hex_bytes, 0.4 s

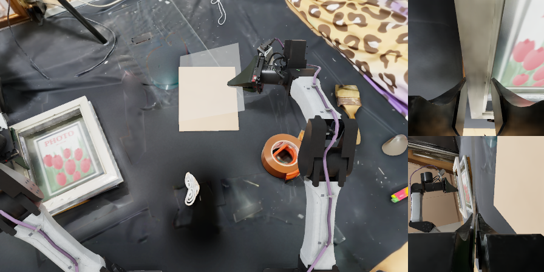R 88 713 497, -92 29 28, 30 95 -1, 2. L -526 754 235, 1 100 -3, 89 0 46, 31. Camera 827, 0 91 40, 100 0 0

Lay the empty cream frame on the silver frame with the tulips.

7FE8F485B82F7E97D1FFF7EA81292E7F47F380DED3
